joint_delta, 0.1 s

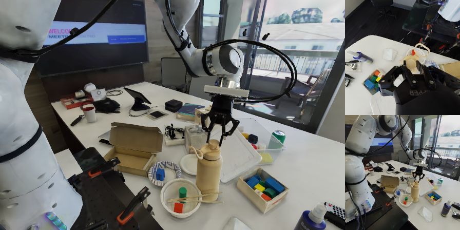R joints -5 34 -8 -103 -15 102 -26, 471 -174 261, -59 -21 -78, -35 94 1, 39. Camera 50 -394 593, 63 64 -44, 71 -71 -2

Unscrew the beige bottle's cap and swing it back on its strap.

R501488500471491534498461
